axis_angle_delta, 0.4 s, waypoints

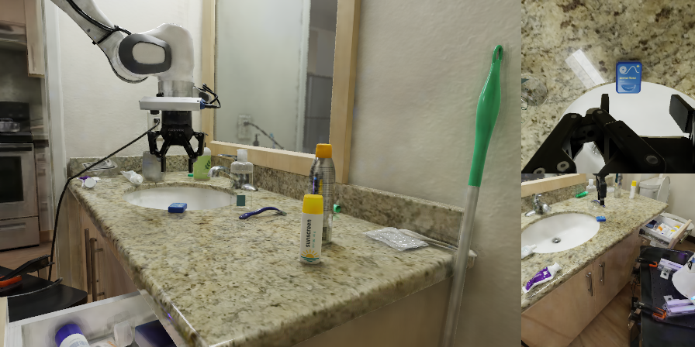R 435 -309 106, 0 -1 -100, -37 93 -1, 66. Camera -278 -844 235, 91 39 -15, 40 -92 3

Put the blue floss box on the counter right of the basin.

position: 0.0 -0.2 -9.0; rotation: -0.07 -0.87 0.48 0.2; gripper: 6.6
